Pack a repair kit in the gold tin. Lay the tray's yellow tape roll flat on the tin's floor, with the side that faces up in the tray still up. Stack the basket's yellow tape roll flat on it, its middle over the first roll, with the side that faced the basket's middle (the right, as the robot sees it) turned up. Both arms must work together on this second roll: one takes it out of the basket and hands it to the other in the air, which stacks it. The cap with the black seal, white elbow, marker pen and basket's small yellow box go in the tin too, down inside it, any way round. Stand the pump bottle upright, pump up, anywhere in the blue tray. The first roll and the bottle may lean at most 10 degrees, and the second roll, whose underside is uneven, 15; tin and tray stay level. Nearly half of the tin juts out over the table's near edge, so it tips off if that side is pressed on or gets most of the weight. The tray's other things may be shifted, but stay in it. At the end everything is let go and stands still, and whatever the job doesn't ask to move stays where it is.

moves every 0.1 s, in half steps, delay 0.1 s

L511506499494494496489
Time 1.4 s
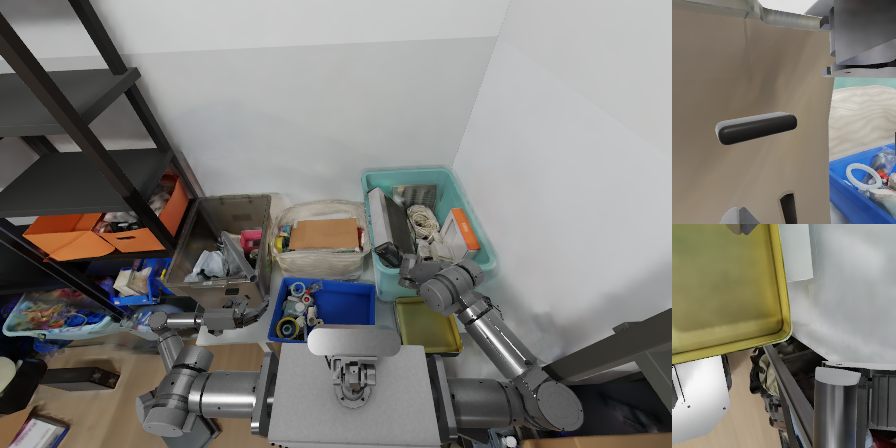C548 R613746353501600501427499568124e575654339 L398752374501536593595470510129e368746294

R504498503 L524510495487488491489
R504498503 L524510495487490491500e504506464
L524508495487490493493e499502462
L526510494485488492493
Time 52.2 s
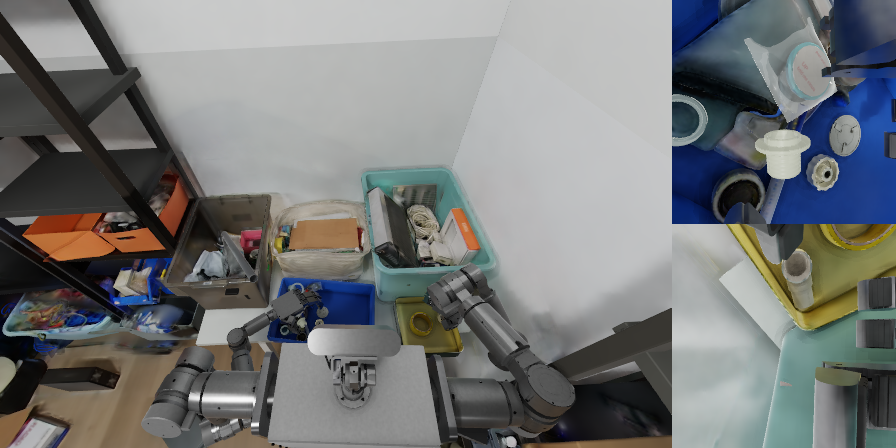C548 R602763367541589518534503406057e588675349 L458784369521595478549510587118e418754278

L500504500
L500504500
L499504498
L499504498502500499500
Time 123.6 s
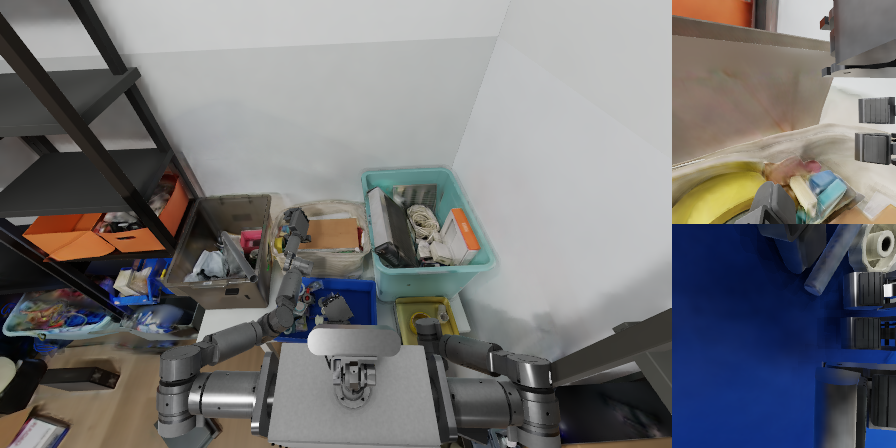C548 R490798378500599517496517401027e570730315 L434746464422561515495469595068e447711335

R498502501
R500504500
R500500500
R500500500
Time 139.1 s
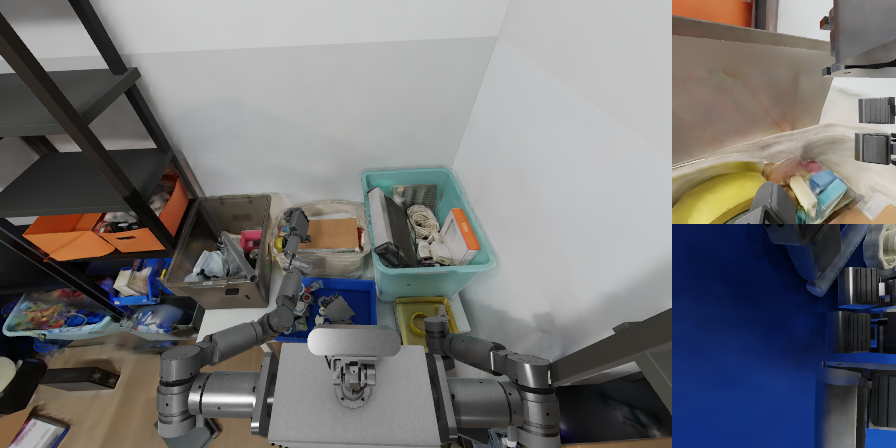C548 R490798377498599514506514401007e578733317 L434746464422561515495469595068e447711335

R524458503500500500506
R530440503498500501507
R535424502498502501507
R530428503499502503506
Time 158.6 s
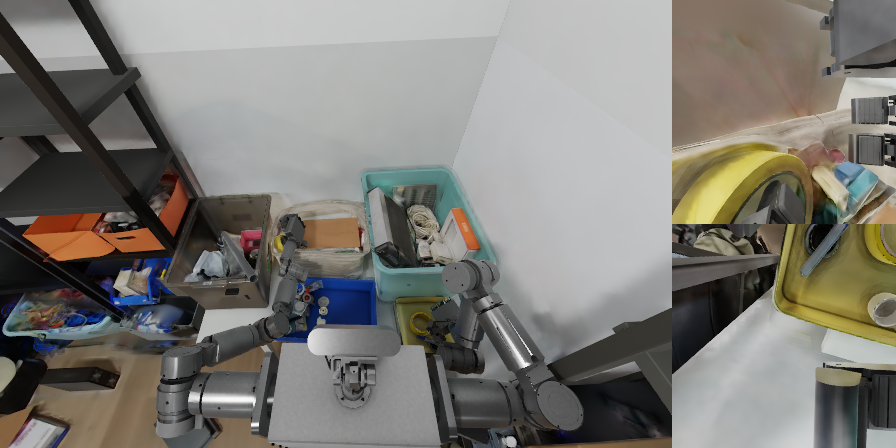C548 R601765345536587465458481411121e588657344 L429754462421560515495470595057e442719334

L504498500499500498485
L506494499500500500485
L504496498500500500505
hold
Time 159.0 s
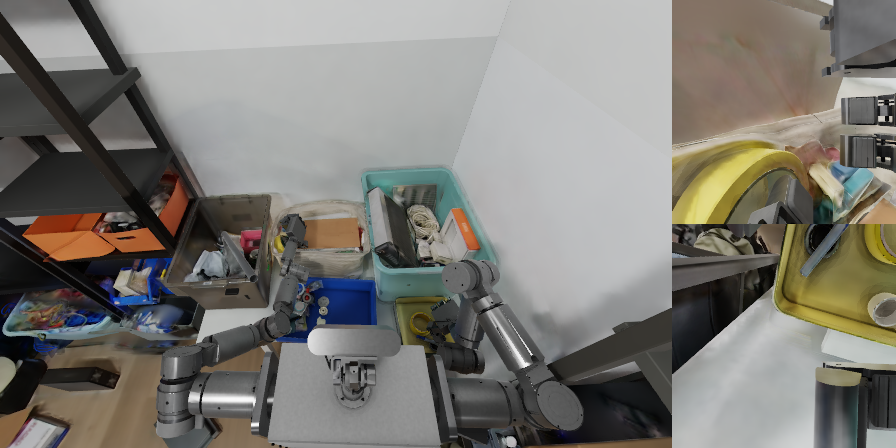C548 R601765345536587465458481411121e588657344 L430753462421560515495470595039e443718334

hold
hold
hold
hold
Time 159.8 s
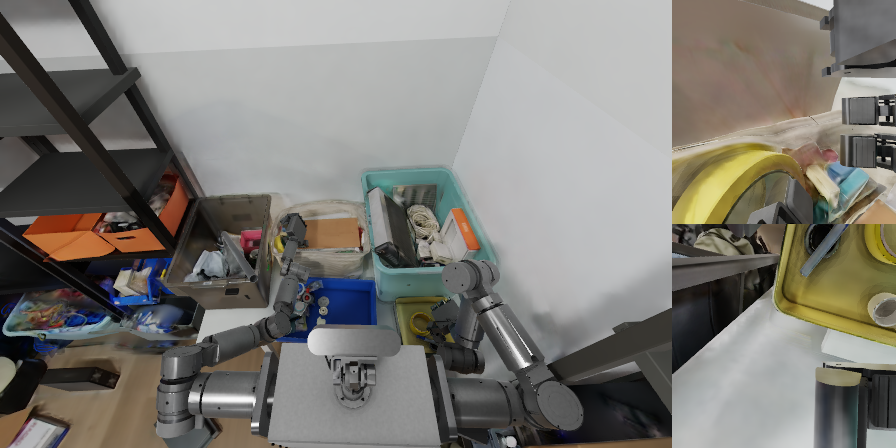C548 R601765345536587465458481411121e588657344 L431753462422560515495470595045e443718334

L505502502501500497510
L505502502499500498522
L505504502500500500522
L504504500501500497510
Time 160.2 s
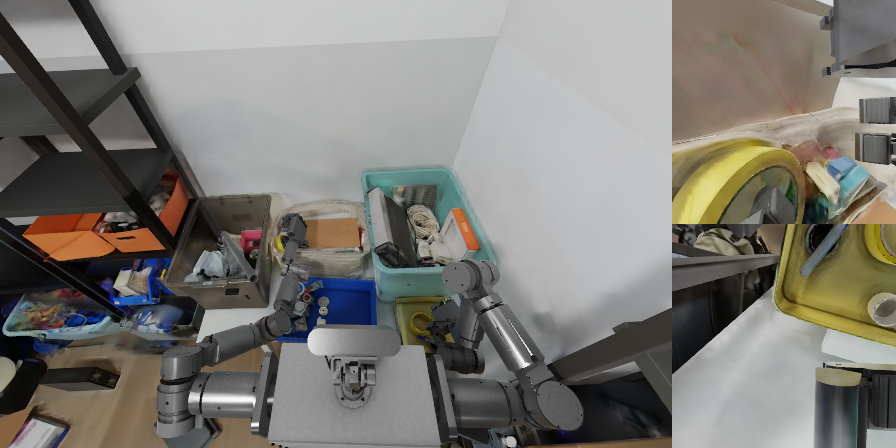C548 R601765345536587465458481411121e588657344 L431754463422560515495470595075e444716334

hold
L501502502500500500522
L501504502500500500521
L503506501500500500509
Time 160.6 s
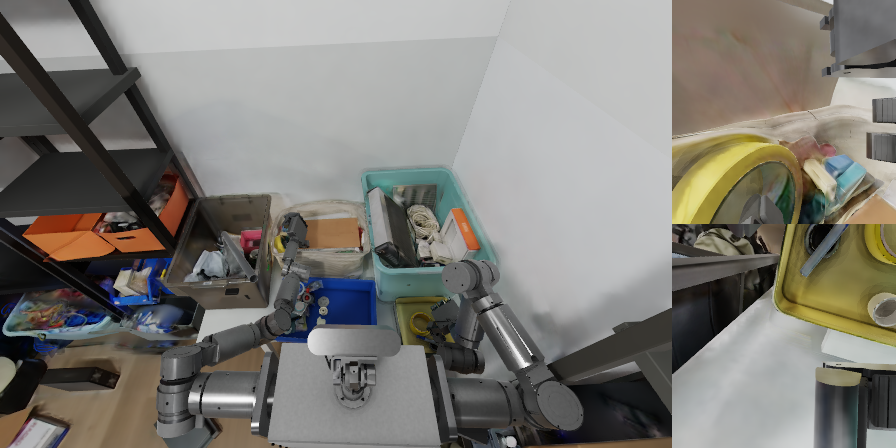C548 R601765345536587465458481411121e588657344 L432754463422561516495469595092e444716335

L503504501
L501504502499500498522
L501504502499500498522
L500504500500500500510
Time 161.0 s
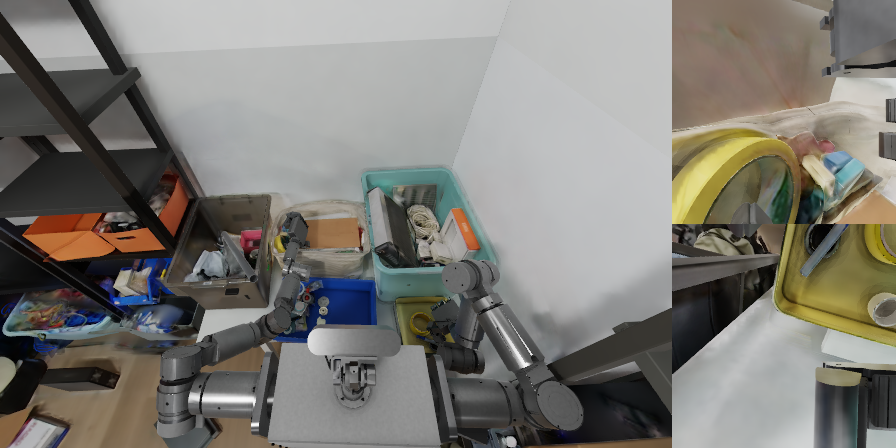C548 R601765345536587465458481411121e588657344 L432755463422561516495470595115e444714336

L500506500
L499504503
L500502500
hold
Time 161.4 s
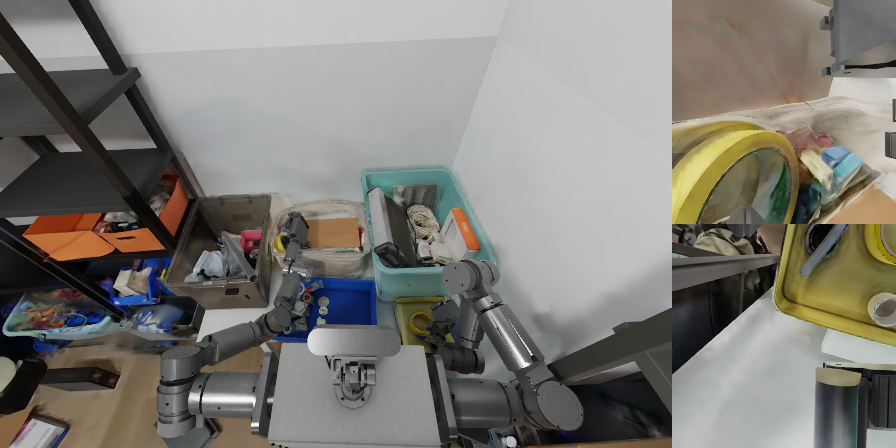C548 R601765345536587465458481411121e588657344 L433756463423561516495470595119e444714336

hold
hold
hold
L498500501502498499500
L496498502
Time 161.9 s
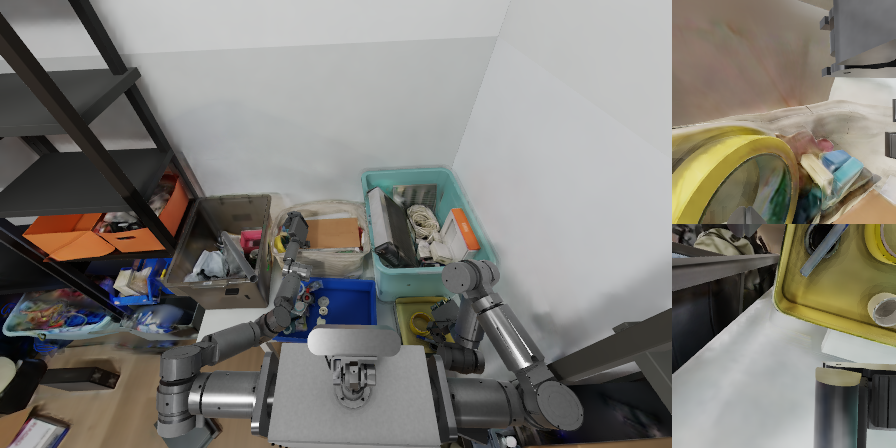C548 R601765345536587465458481411121e588657344 L432755463422561516495469595119e444714336

L496500502503498496500
L494498501
L496498500504498498500
L496496500504496500500
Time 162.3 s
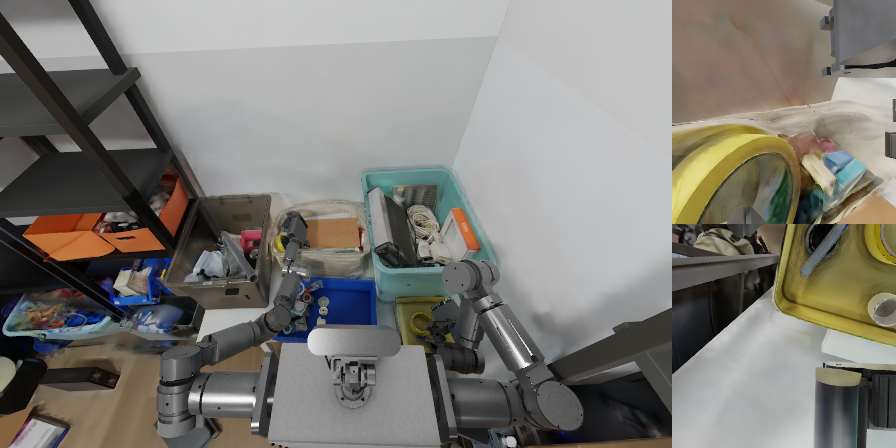C548 R601765345536587465458481411121e588657344 L432756463423562516494468595120e444713337

L496498500
L496500500504498498500
L495498503
L494498501504496498500
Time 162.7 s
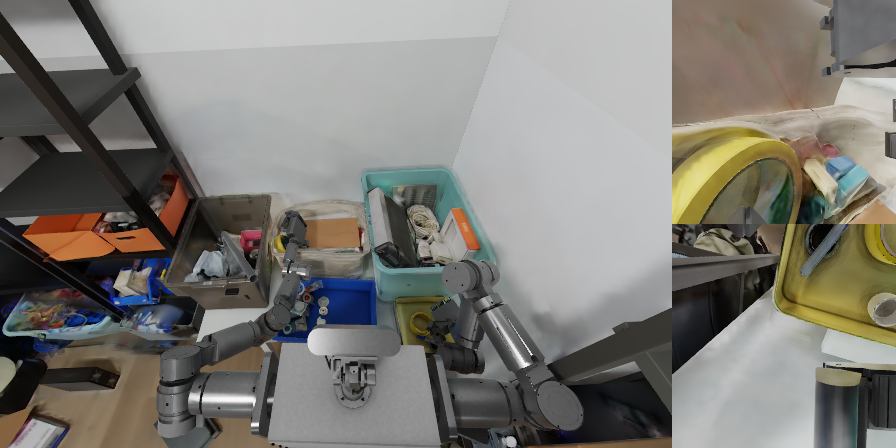C548 R601765345536587465458481411121e588657344 L431755464423562516492466594120e444713337

L496498500
L496498500
L496498500502498499500
L496498500504496500500
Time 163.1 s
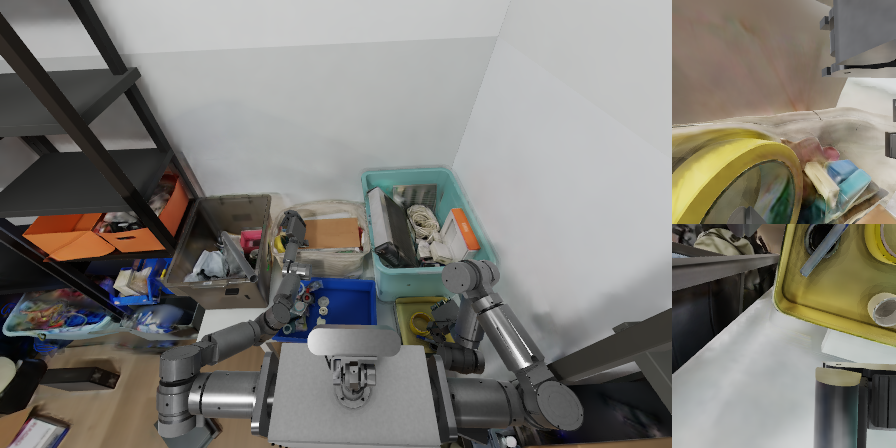C548 R601765345536587465458481411121e588657344 L430755464424563516490465593120e444712338

L496498502
L495498503504498498500
L494498501504496498500
L493498499
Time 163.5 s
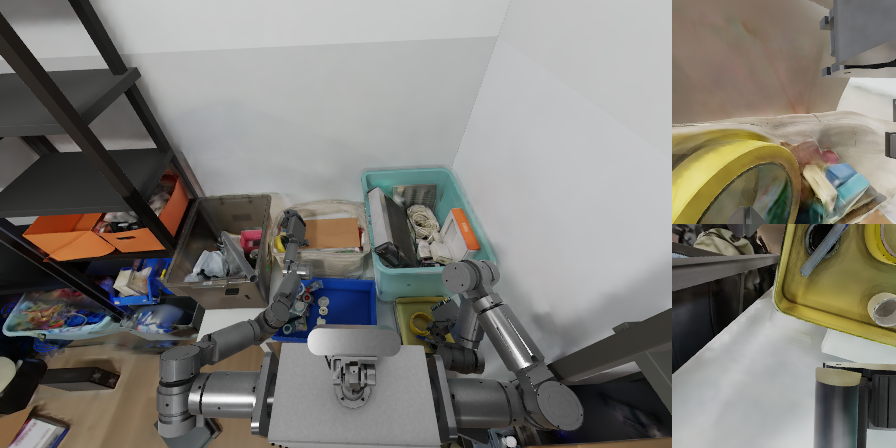C548 R601765345536587465458481411121e588657344 L430754464424563516489462592120e443711338

L496496500504498498500
L496498500504498498500
L496498500504496498500
L496498500
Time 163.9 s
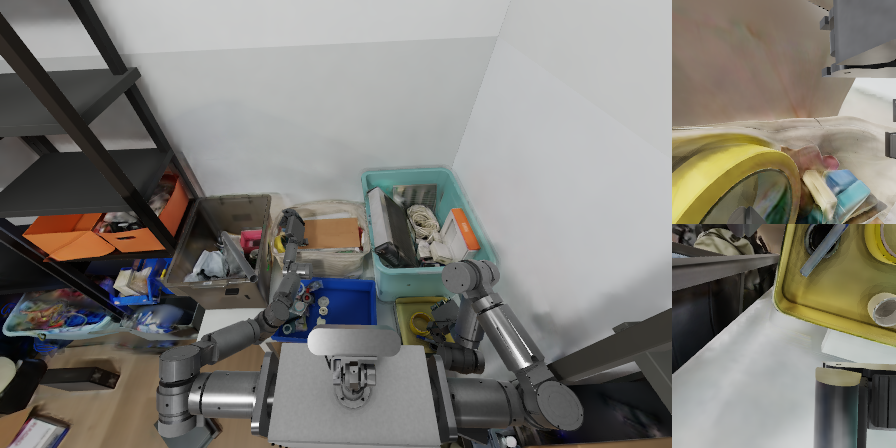C548 R601765345536587465458481411121e588657344 L429754464425564516486460591120e443711339

L494498501502498499496
L494498501
L494498501502498499500
L494498501
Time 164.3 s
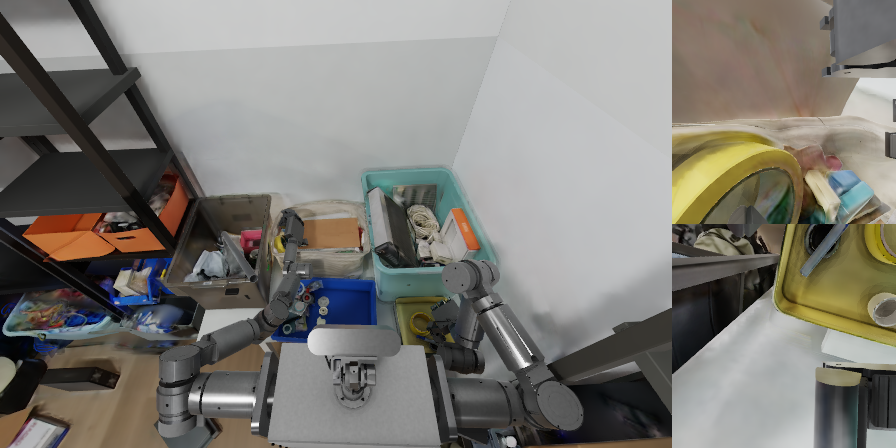C548 R601765345536587465458481411121e588657344 L428754464425564516485460590118e442710339

L494498501503496501500
L496498500
L494496501
L493498499502498499500
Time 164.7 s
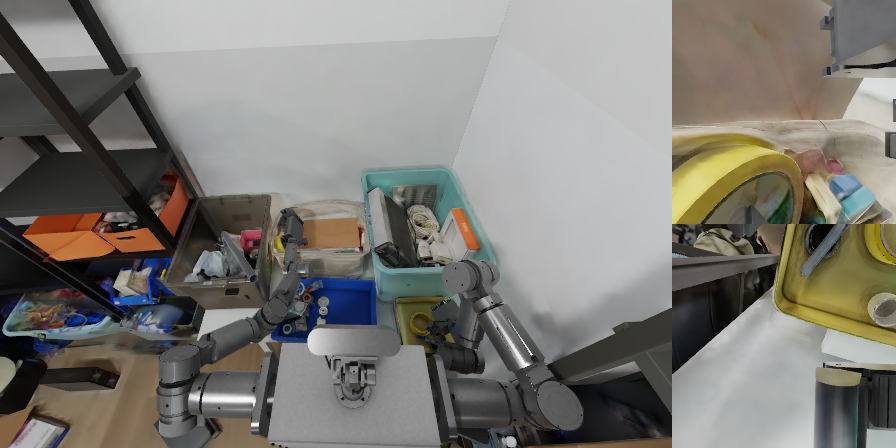C548 R601765345536587465458481411121e588657344 L427754464424564516484459590118e442710340

L495500498
L496500500
L494500501
L494498501
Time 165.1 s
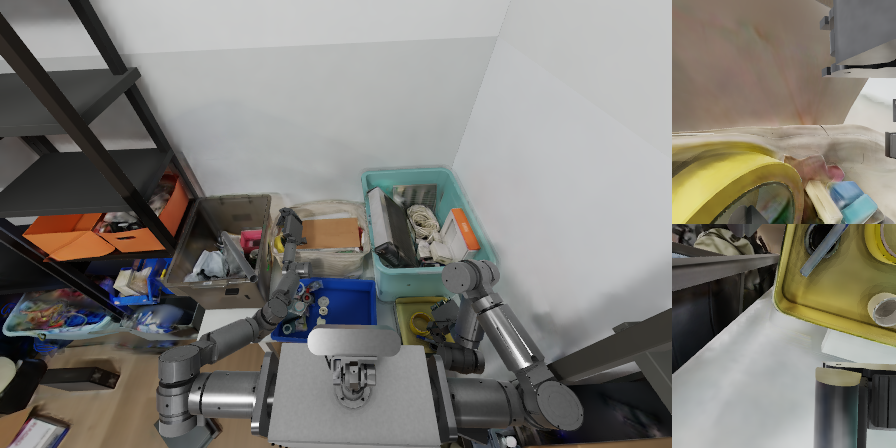C548 R601765345536587465458481411121e588657344 L426753465425564516483458589118e442710340

L495498498502498499500
L495500498
L494500501
L494498501
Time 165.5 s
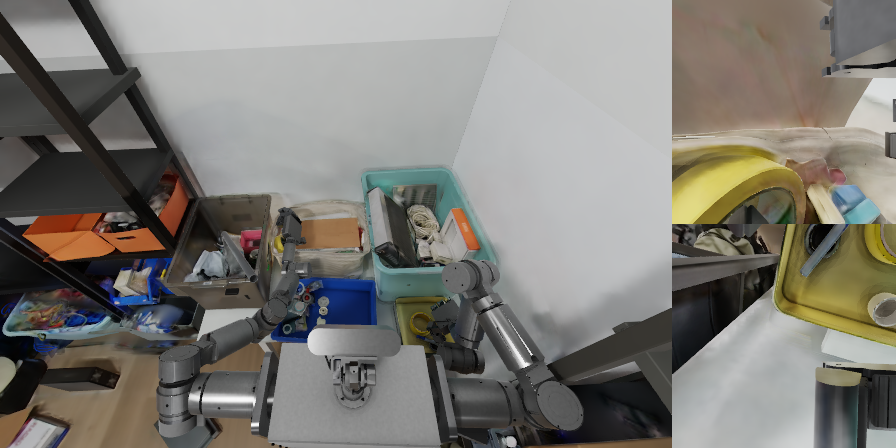C548 R601765345536587465458481411121e588657344 L425753465425564516482457589118e441710340

L495498498
L495500498
L496500500
L494500501
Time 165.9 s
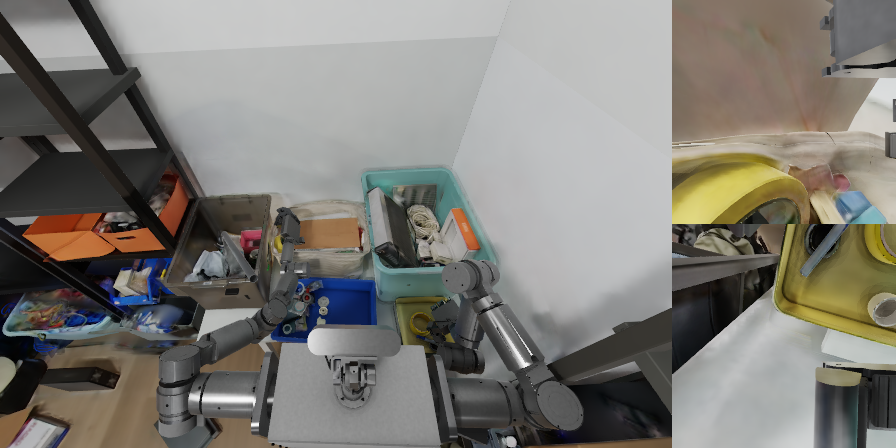C548 R601765345536587465458481411121e588657344 L424752465425564516482457588118e441711340

L494500501
L493500499
L493498499
L494500501501498502493
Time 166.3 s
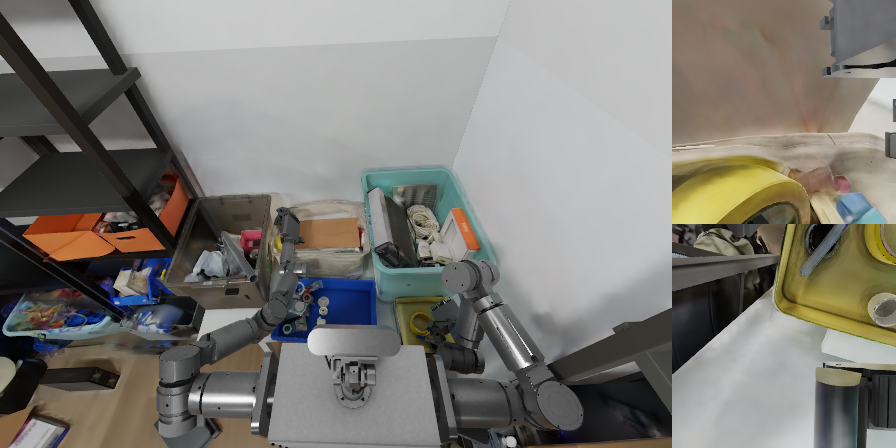C548 R601765345536587465458481411121e588657344 L423752465425565516482457589118e441711340

L496500500501500502493
L493498499e500508496
L493498499
L494500501
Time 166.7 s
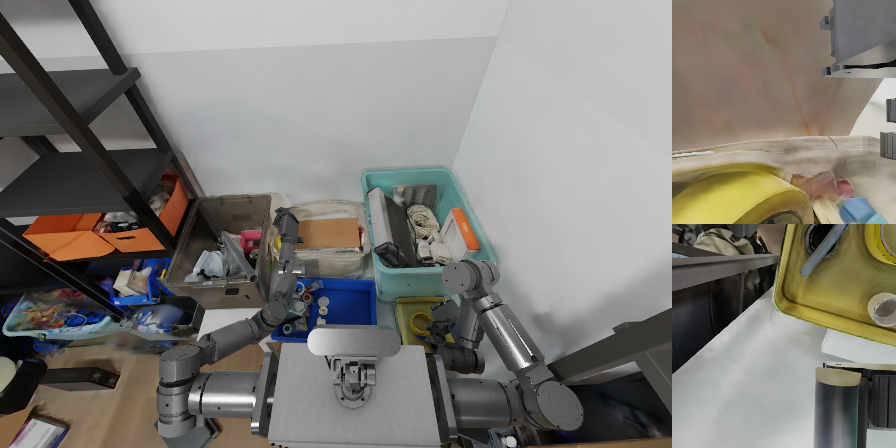C548 R601765345536587465458481411121e588657344 L422752465425564517482457588110e441712340

L494500501
L493498499
L497500499
hold
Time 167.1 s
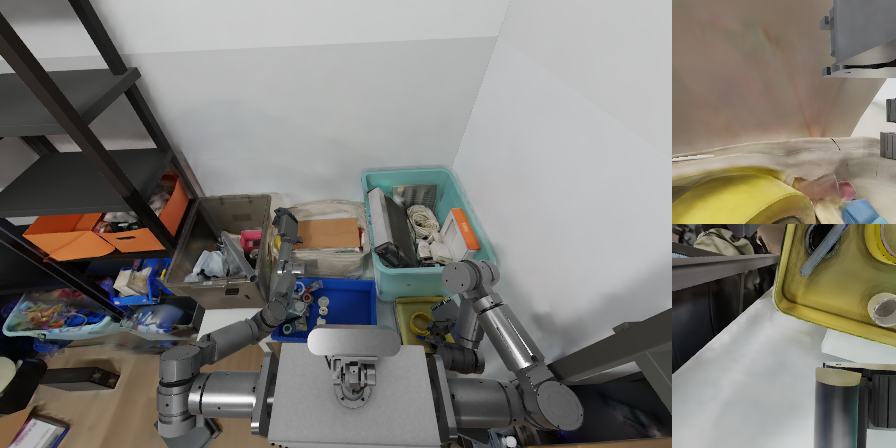C548 R601765345536587465458481411121e588657344 L421752465425565517482457588110e440712340

hold
hold
hold
hold
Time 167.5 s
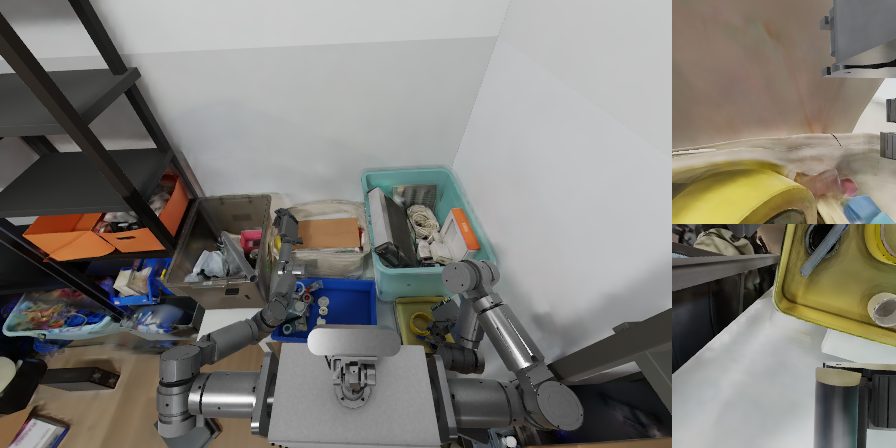C548 R601765345536587465458481411121e588657344 L421753465425564516483457589110e440712340

hold
hold
hold
L497500499499498498487
L495500498499498498487
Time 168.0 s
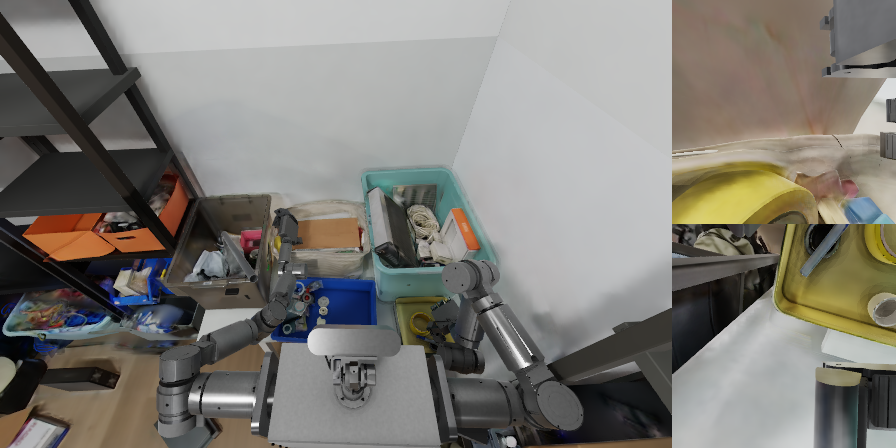C548 R601765345536587465458481411121e588657344 L421753465425564516482457589103e440712340

hold
L497500499500498500490
L496498500500500500489
L496498502
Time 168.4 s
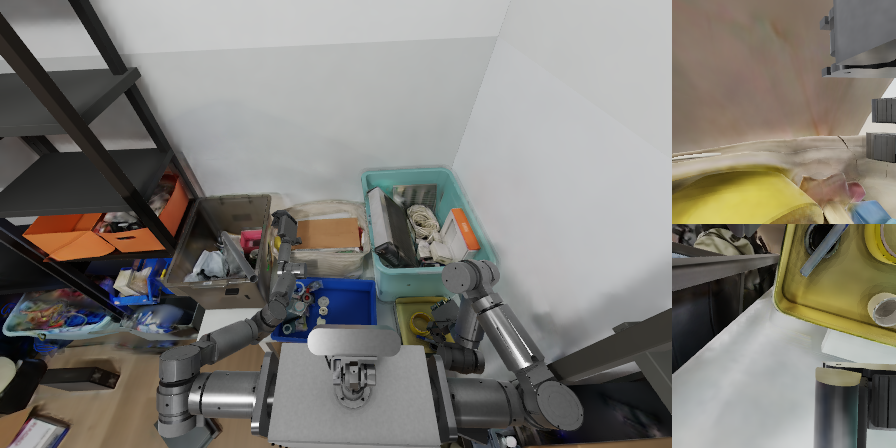C548 R601765345536587465458481411121e588657344 L420753465425565515481458589090e440712340

hold
hold
hold
hold
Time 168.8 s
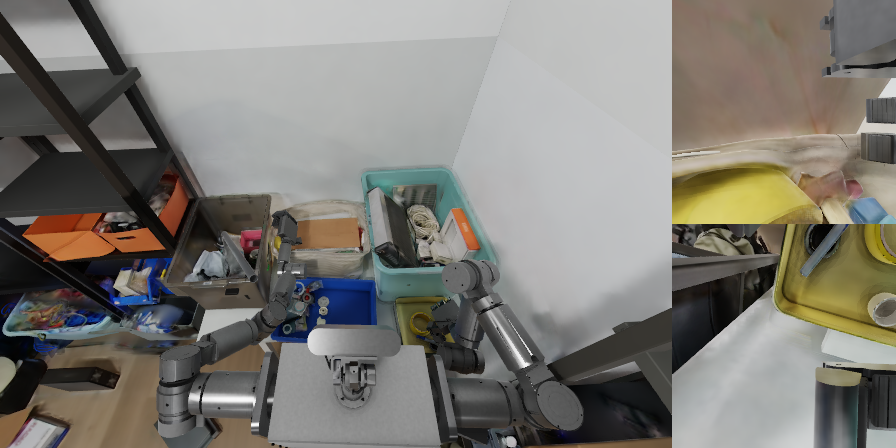C548 R601765345536587465458481411121e588657344 L420753465426565515481458589084e441713339

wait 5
L506500499
L513502498
L506500499
L506500499
L511502499
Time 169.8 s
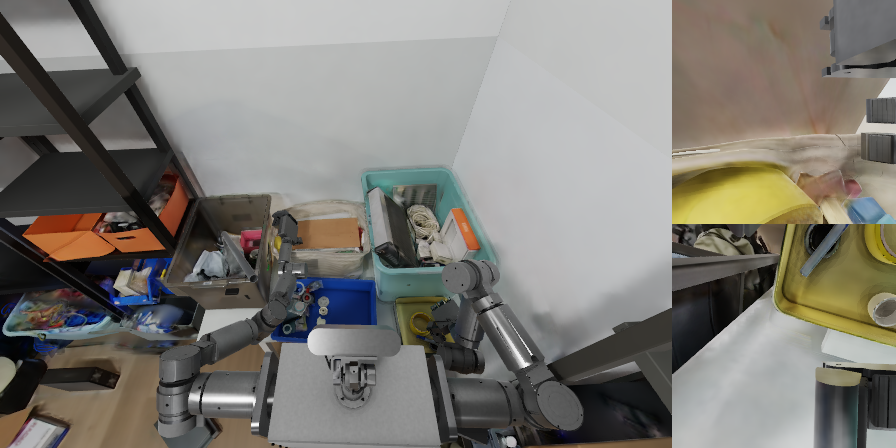C548 R601765345536587465458481411121e588657344 L421753465425565515481458589085e441712340

L509500500
L507500501
L509500500501500502500
L509500500
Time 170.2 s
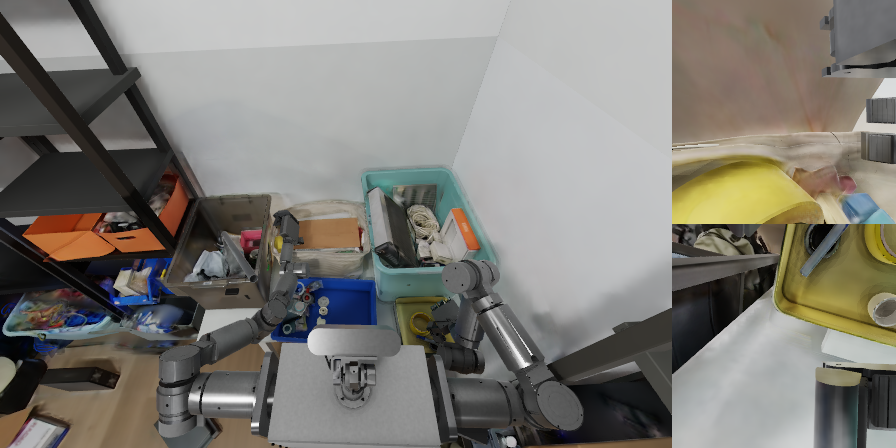C548 R601765345536587465458481411121e588657344 L423753465425564515481457589085e441711340

L506500499
L506500499
L506500499
L505500502
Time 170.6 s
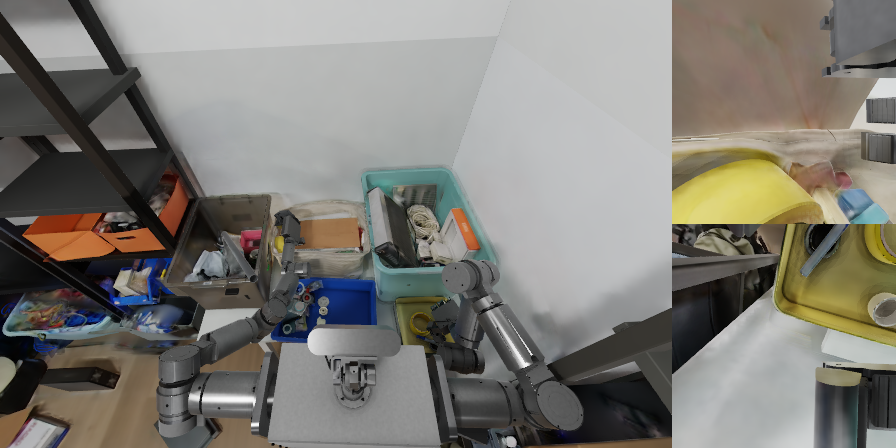C548 R601765345536587465458481411121e588657344 L424753465424564515482457588084e441710341

L505500502
L504498500
L504500498
hold
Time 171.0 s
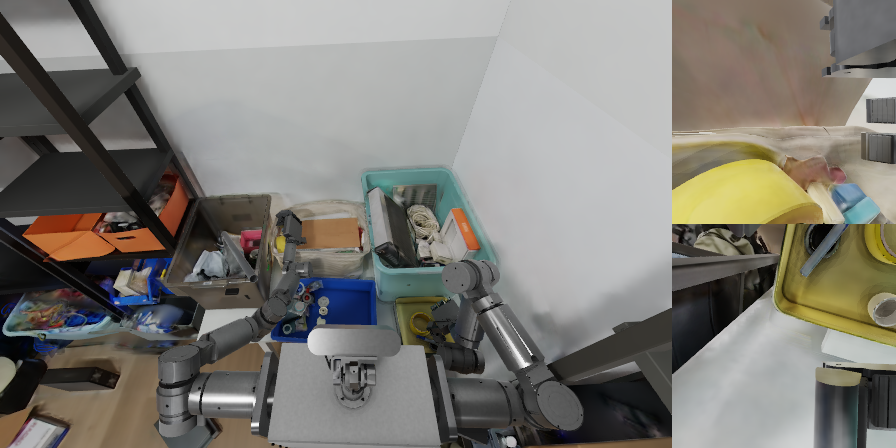C548 R601765345536587465458481411121e588657344 L426753465425564516482457588084e441709341

L504500500500500500494
L504500500500500500494
L504500500
L504500500
